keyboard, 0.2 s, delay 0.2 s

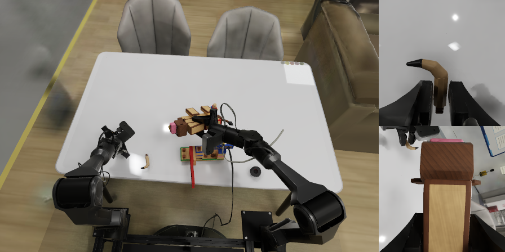R 25 711 422, -80 33 51, 0 -83 55, 31. L -306 891 456, -13 81 57, 60 52 -61, 13. Camera 960, 0 86 51, 100 0 0

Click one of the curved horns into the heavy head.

R> x31 L> d12 r6 w3 i2 e7 j3 x13
